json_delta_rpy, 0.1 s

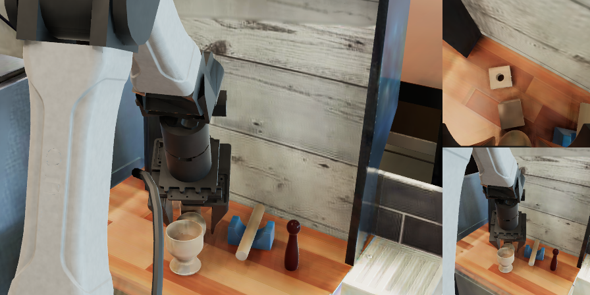R 374 139 22, 40 23 -89, 50 -87 0, 54. Camera -209 -288 531, 74 48 -47, 54 -84 0

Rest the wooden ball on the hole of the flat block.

{"arm": {"grip": 0.63}}
